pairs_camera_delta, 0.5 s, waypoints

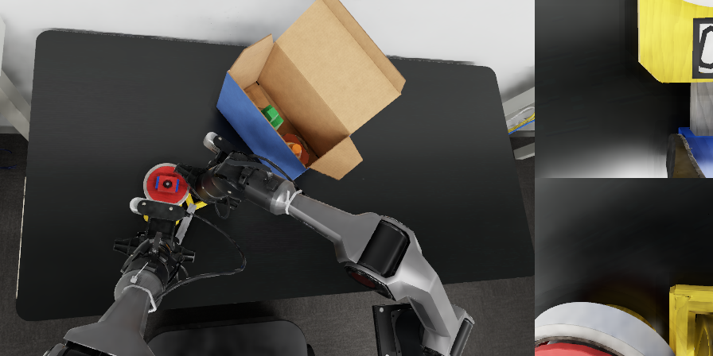R -149 25 845, -47 13 88, 78 53 34, 0. L -220 132 793, -23 1 97, 95 20 23, 27. Camera 850, 25 -24 -94

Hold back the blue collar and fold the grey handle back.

R: position x=-4 y=-10 z=-7 rotation rx=+1.2 ry=-2.0 rz=+1.2 | L: position x=+3 y=-9 z=+0 rotation rx=+2.1 ry=+0.9 rz=-2.0 grip=-27
